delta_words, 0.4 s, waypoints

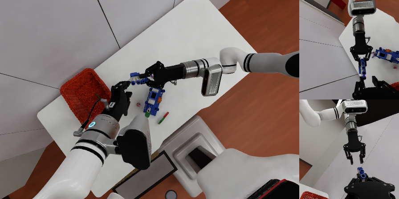R -22 454 108, -95 -22 -24, -5 -62 78, 12. L -65 416 67, 19 73 65, 7 65 -76, 29. Camera 825, 0 100 9, 100 0 0

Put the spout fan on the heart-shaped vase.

R left 7 up 1 near 6 tipaway 3 ccw 2 close 12 L right 0 tipaway 0 close 1
